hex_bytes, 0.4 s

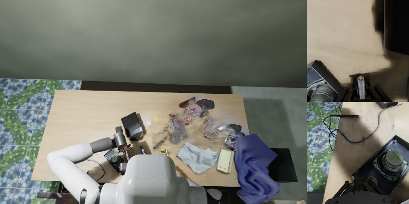R -215 1320 124, -84 53 -5, -6 0 100, 0. L -187 1332 260, 0 100 -1, 94 0 33, 14. Camera 1352, 0 91 43, 100 0 0

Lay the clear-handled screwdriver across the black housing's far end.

800800800800800800FFF9DC643699725829A0ADF9
